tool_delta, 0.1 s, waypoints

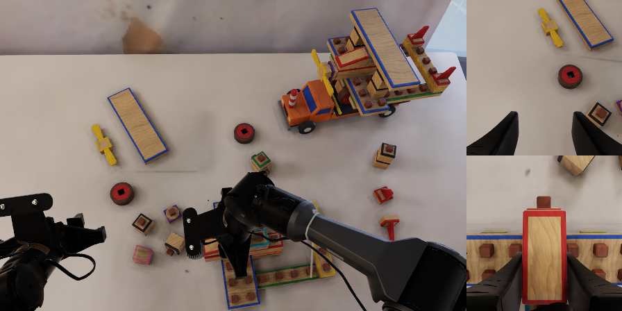R -16 756 219, -17 98 -2, -16 0 99, 31. L -292 657 227, -10 74 67, 99 1 14, 45. Camera 845, 0 88 48, 100 0 0

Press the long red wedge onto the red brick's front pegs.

R493499513501499500470 L500500500500501500501
